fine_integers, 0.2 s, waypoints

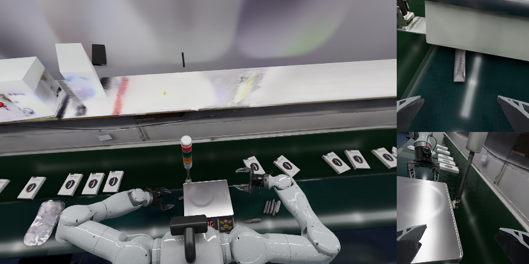R 359 -276 216, 32 90 -31, 93 -24 28, 78. L 326 147 52, 17 -69 -70, -97 -25 1, 78. Camera -74 -43 1198, 64 -2 -77, -7 -100 -3
35888,-27621,21581,-15841,-15100,-14181,7820,32586,14667,5174,20030,-15454,8285,7804

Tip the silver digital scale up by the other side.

40353,-20085,29665,-15012,-13457,-15859,7876,32572,14682,5195,20031,-15448,8284,7880
